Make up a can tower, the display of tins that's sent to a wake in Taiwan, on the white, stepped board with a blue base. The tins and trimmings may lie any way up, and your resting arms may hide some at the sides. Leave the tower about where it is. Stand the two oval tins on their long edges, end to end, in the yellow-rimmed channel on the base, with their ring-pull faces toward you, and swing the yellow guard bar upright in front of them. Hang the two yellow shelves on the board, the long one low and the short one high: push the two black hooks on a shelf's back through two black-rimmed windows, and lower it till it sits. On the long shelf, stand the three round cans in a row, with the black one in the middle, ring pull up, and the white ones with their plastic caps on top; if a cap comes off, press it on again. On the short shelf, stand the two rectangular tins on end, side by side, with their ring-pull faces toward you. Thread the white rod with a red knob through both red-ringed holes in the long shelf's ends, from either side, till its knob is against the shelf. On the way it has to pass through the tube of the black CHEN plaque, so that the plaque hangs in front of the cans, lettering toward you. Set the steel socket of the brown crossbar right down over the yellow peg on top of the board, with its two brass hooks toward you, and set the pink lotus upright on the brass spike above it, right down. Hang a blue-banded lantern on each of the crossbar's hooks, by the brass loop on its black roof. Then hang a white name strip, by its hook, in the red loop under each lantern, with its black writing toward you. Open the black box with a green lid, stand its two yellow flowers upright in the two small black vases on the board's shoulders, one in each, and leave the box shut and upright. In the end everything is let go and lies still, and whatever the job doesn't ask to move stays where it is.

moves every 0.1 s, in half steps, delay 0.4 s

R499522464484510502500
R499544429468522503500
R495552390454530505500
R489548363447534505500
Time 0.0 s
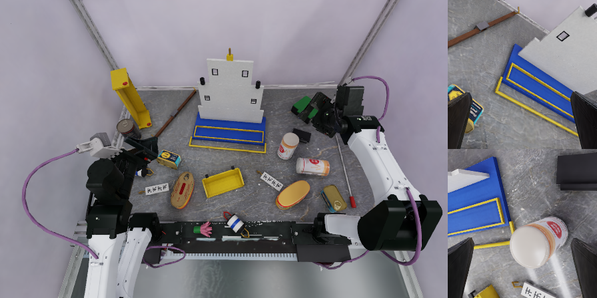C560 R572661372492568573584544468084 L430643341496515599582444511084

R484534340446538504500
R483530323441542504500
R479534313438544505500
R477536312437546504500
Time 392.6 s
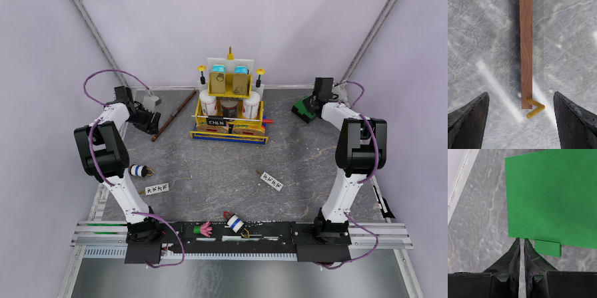C560 R588690418525564573551555434000 L410700393525586544586501449051

R501504498 L506538516
L504520515
L503508517
L503510517
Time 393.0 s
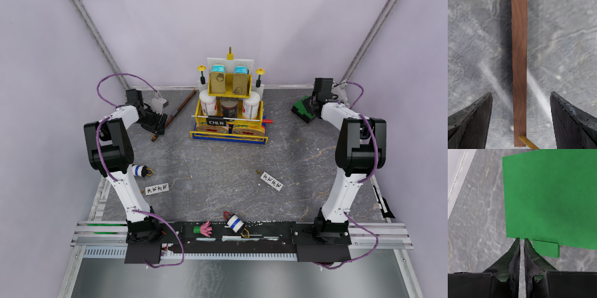C560 R588691418525564572551555433000 L415709397524587544587501450048

L504510515
L504510515
L503508512
L506508507
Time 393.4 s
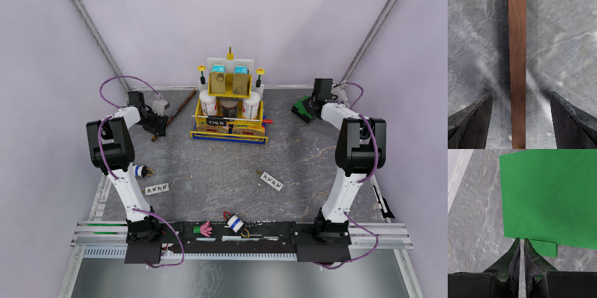C560 R588692418525565572551554433000 L415711397524587543587501450048

L504510500
L503510497
L503510497
L503510497
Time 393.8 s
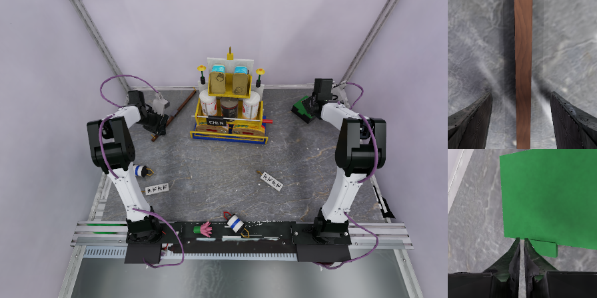C560 R588692418525565572551554433000 L415711399524586544587501450048

L504508495
L502508495
L502508495
L502508495
L502508495
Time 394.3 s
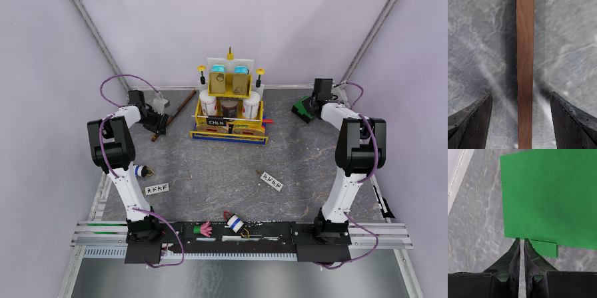C560 R588692418525565572551554433000 L415711400525586544587501450048

L502504495498500499460
L502498495498500499460
L498498495497500501463
L490498493498498504489
L490498493498498504489
L490498493498498504489
L492492490497500503490
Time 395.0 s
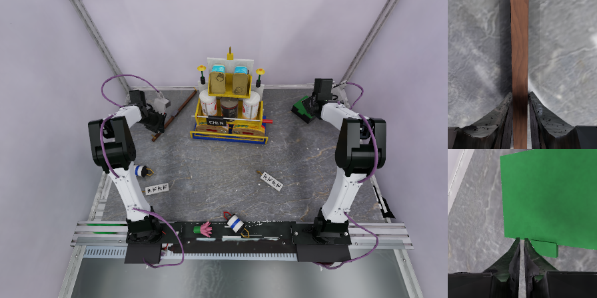C560 R588692418525565572551554433000 L417712400526586544586500449012

L491486487
L492476490498498504490
L492466490500498504490
L490452493505498504490
L491438496508498506490
L490434502511498505490
L488430508515498507490
L489430510515500507490
L489430510515500507490
L489430510515500505490
L489430510515498505490
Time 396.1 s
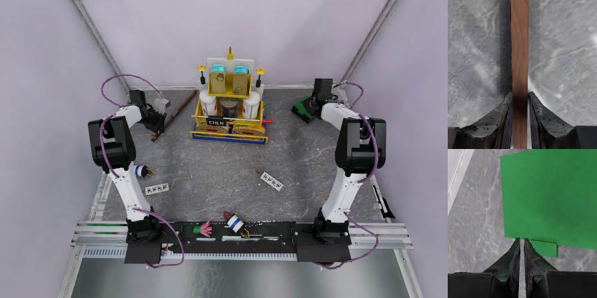C560 R588692418525565572551554433000 L417711399526586544586500449012

L489430510515498505490
L491434511515500505490
L492444512514500504490
L493462510510500502490
L495486506
L497502503
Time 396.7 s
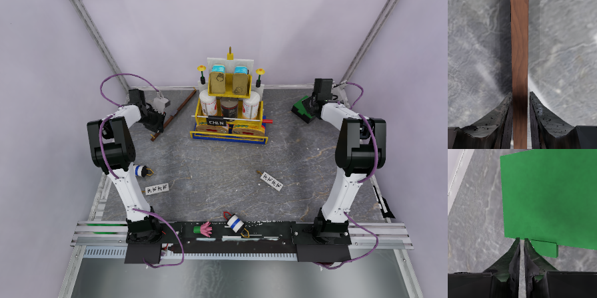C560 R588692418525565572551554433000 L416709399525586545587501450012

L499506502
L499504502
L501504503
L501504503
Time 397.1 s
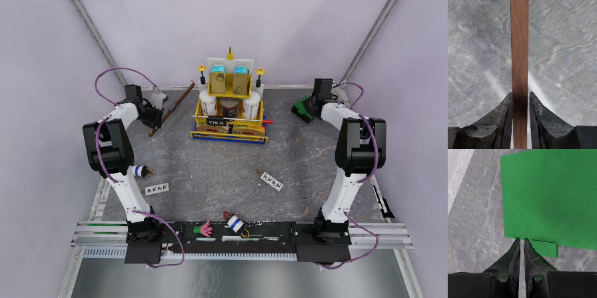C560 R588692418525565572551554433000 L416702401524584549586505450012

L499504502
L499504502
L499504502
L499504502
L499504502
R498470505511498500540 L509484515512512508490
R497442512521494503540 L518464528523524512490
R492408507535490505540 L533424543535532520490
R489372506548484506540 L547386552544536524490
R480342491558484508540 L568348548548540524490
R480330480565484512528 L576318545550542525490
R477342459564484513507 L575300547553540524490
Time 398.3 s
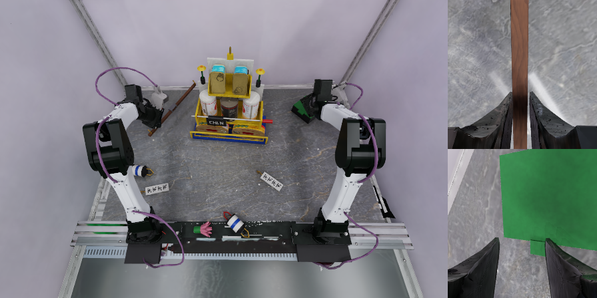C560 R587692418524564573551556434039 L416702402524583550584509446012

R473358444561486514500 L575300543551538523490
R463374431557484515500 L573308533548534524490
R456380423558484513500 L574318525544532524490
R452384412556484512500 L575328523542532523490
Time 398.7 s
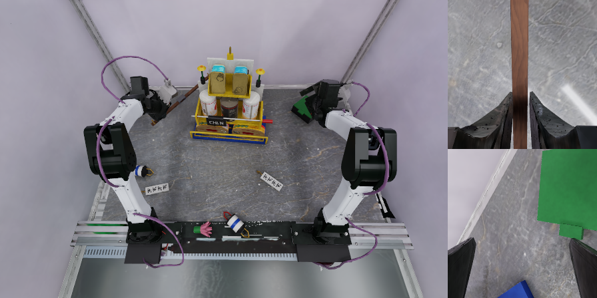C560 R584678414517548586552570451082 L426686407527576559570527434012

R453388404556484512500 L575332523542532523490
R449392398554484511500 L576326521547530523490
R447398393554482511500 L576326521548530524490
R452408388551486510500 L579326520552530526490
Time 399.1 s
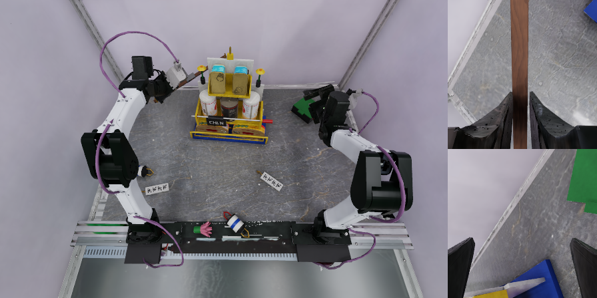C560 R580666401510530595549581469083 L438660415531564570553550431012

R459416385548490511500 L582330522556532527490
R461420386548492511500 L588334524565532527490
R463424387545492512500 L591338526572532526490
R466434395542494508500 L585362512575532523490
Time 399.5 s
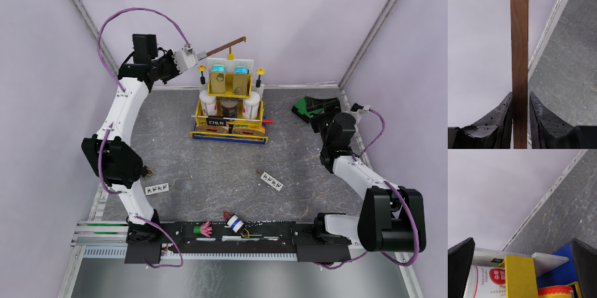C560 R574655385504509600546588490083 L451632418538549578535571438012

R469444403537496506500 L581370501581532519490
R474452416531496503500 L562406488577528515490
R478462427527498499500 L545422472571524512490
R481460441524496500500 L526428461565518507490
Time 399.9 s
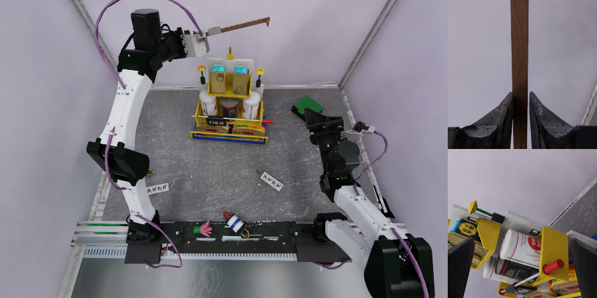C560 R567646366498487599542590513083 L464606420547530583516590459012

R476462450519492502500 L514426458562516504490
R483480475509494500500 L504436462553512500490
R492492490 L497456468545508498490
R497506501 L495482478527502494490
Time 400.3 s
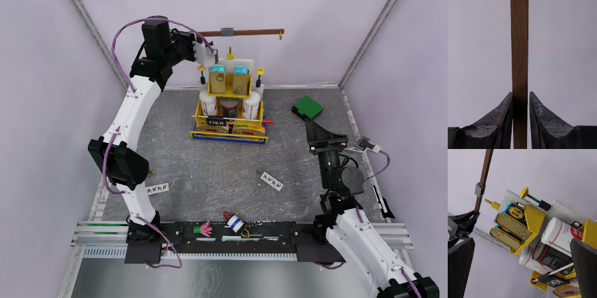C560 R562636351494466594538586533083 L473605422556517581501598479012

R498510504 L497506483510498492490
R498510504 L496492485509498491490
R498508504 L495480487508498493490
R497508503 L492480488506496492490
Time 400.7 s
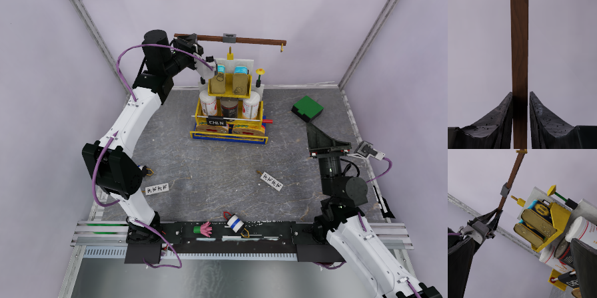C560 R559631346491459591534584542083 L474606418560507579496600494012

R497506503 L493480490503496493490
L493480490503496493490
L492480490503496493490
L493480490503496493490
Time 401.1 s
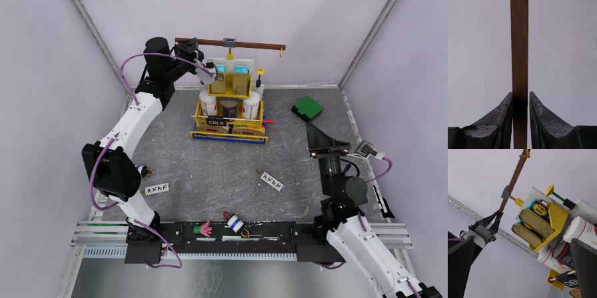C560 R559632346491460591535584541083 L474608417561505579497600496012

L495480491505498494490
L498480495505500494490
L501486498
L502494501
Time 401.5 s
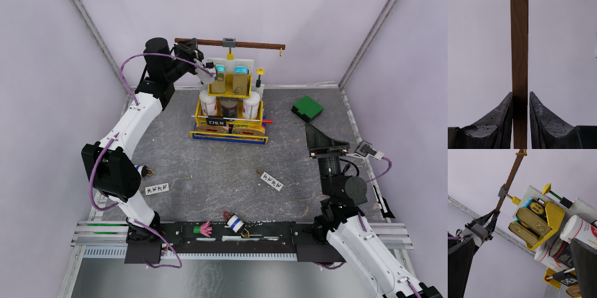C560 R559632346491460591537584540083 L474608417560505580497600496012

hold
hold
L502504501
L502504501
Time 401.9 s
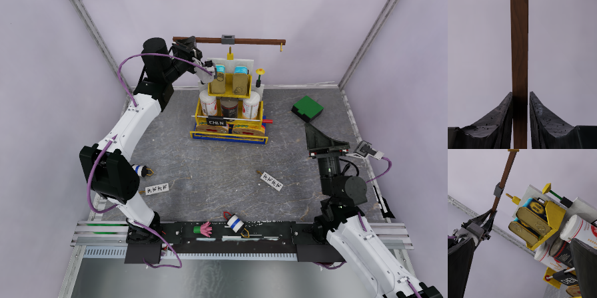C560 R559632346491461591537584540083 L473606416559501580500600498012

L502504501
L502504501
L502504501
R501496498 L502504501
L502504501
L507514499499504502490
L512526499502506501490
L512524499
L507516499
L505496498
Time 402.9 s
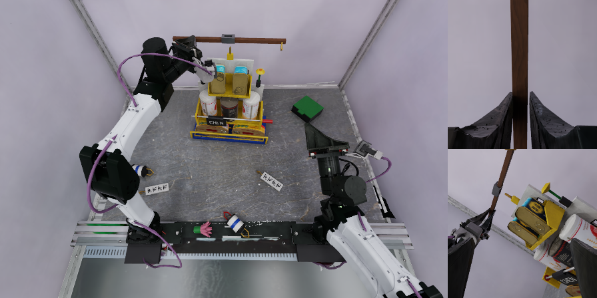C560 R559632347491461592537584540083 L473605416560501580501600498012

L505488498
L503492497
L503496497
L503496499
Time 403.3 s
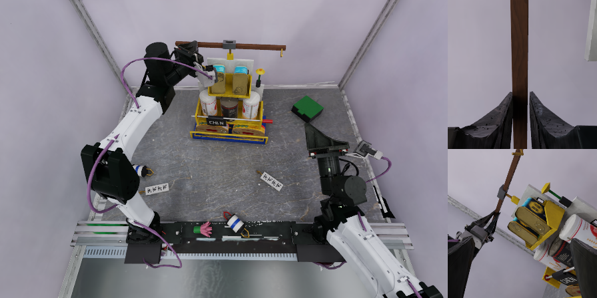C560 R559632347491461592537584540083 L474610416561502579500600497012

hold
hold
hold
L501502498
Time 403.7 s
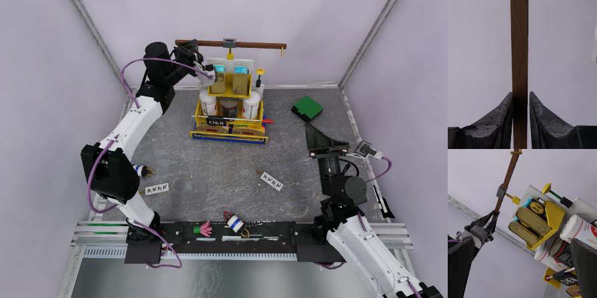C560 R559632346491460591537584540083 L474609416561501579501600499012

L501506498
L498508499502500501490
L498510499
L498516499504498500490
L498520499507498499490
L497528501
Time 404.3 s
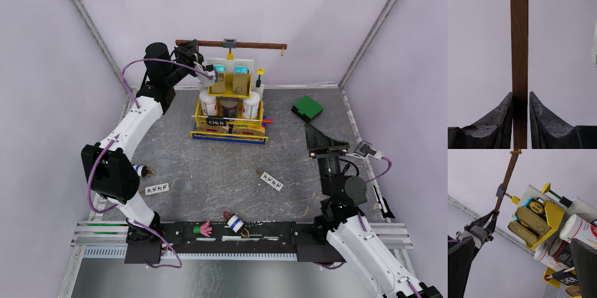C560 R559632346491461592537584540083 L475609416562500579501600499012

L496526500
L497532503504498500490
L497544507
L497550507497498501490
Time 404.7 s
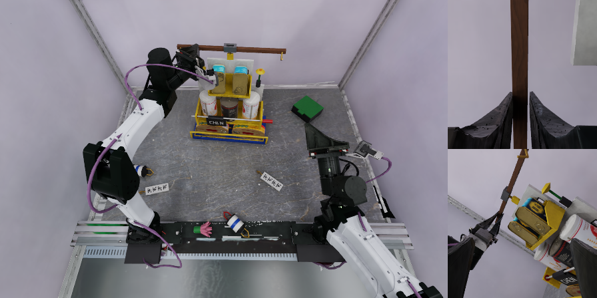C560 R559632346491461592537584540083 L475614416562501579501600499012

L497550507495498502490
L499538508495500502490
L499536508494500504490
L499524506492500503490
